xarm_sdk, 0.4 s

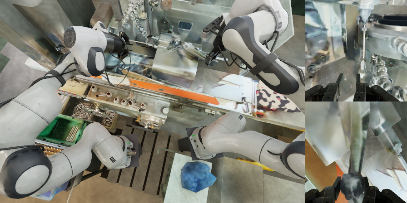R 358 -285 461, 1 2 -100, 59 -81 -1, 44. L 504 133 451, 49 -48 -73, 71 -26 65, 26. Camera -44 52 1059, 33 -2 -94, -10 -99 -2
right.set_servo_cartesian([358.5, -285.0, 460.5, -179.3, -0.9, 36.1])
right.set_gripper_position(425)
left.set_servo_cartesian([504.0, 133.2, 451.0, 138.1, 12.6, 59.2])
left.set_gripper_position(256)

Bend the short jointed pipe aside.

right.set_servo_cartesian([358.6, -293.9, 457.5, -179.5, 0.0, 35.5])
right.set_gripper_position(36)
left.set_servo_cartesian([506.3, 134.6, 444.2, 139.0, 11.6, 60.2])
left.set_gripper_position(248)
